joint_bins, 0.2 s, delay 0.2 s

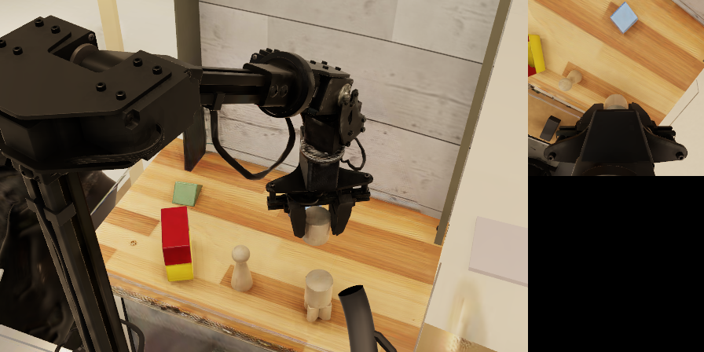R joints -13 0 30 3 59 -44, 259 -72 112, 1 0 -100, 47 -88 0, 28. Camera -179 -181 599, 68 26 -69, 35 -94 0

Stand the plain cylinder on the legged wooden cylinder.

129 133 133 127 120 130 0
